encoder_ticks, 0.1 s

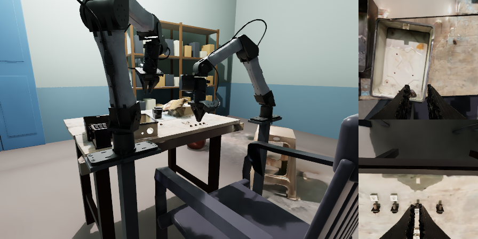R joints 69 120 88 -57 1 -112, 141 -30 37, 2 1 -100, -2 100 1, 8. L joints -53 77 70 -69 -16 -47, 203 215 185, 36 -1 -93, -6 -100 -1, 22. Camera -519 575 245, 78 -58 -23, -59 -81 0
2838,3412,3052,1396,2056,770,8,1450,2928,2843,1267,1863,1509,22

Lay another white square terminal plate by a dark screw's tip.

2832,3431,3036,1427,2048,770,0,1450,2928,2843,1267,1863,1509,21
